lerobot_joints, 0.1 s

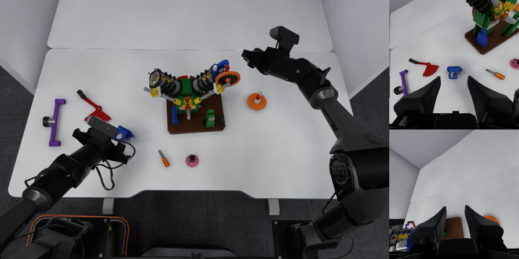R joints 10 105 -79 34 23 -6, 506 -183 214, 70 34 -63, 0 -87 -48, 41. L joints -15 66 -23 17 11 -3, 270 237 135, 65 -13 -75, -42 -89 -21, 60. Camera -1 3 849, 39 -1 -92, 1 -100 2
{"right_j1.pos": 9.6, "right_j2.pos": 104.9, "right_j3.pos": -79.4, "right_j4.pos": 33.8, "right_j5.pos": 23.0, "right_j6.pos": -5.8, "right_grip.pos": 41, "left_j1.pos": -14.7, "left_j2.pos": 66.3, "left_j3.pos": -22.9, "left_j4.pos": 16.6, "left_j5.pos": 10.6, "left_j6.pos": -2.6, "left_grip.pos": 60}

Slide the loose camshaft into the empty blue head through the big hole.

{"right_j1.pos": 10.6, "right_j2.pos": 106.8, "right_j3.pos": -75.4, "right_j4.pos": 29.9, "right_j5.pos": 14.1, "right_j6.pos": -4.7, "right_grip.pos": 82, "left_j1.pos": -11.0, "left_j2.pos": 72.8, "left_j3.pos": -19.4, "left_j4.pos": 20.4, "left_j5.pos": -1.4, "left_j6.pos": -5.4, "left_grip.pos": 60}
